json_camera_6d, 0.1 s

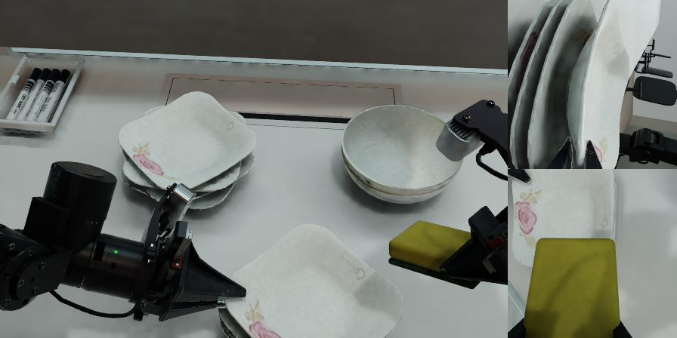R 183 73 486, -47 48 74, 69 -32 65, 47. L -24 130 594, 93 27 25, 36 -59 -72, 9. Camera 609, 0 -68 -74
{"right": {"position": [0.183, 0.073, 0.486], "rotation": [-0.546, -0.817, 0.186, 0.692, -0.316, 0.649], "gripper": 0.047}, "left": {"position": [-0.024, 0.130, 0.594], "rotation": [0.044, -0.761, 0.647, 0.365, -0.591, -0.720], "gripper": 0.009}}

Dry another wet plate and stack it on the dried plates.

{"right": {"position": [0.183, 0.073, 0.486], "rotation": [-0.546, -0.817, 0.185, 0.693, -0.316, 0.648], "gripper": 0.002}, "left": {"position": [-0.025, 0.133, 0.599], "rotation": [0.041, -0.757, 0.652, 0.369, -0.595, -0.714], "gripper": 0.000}}
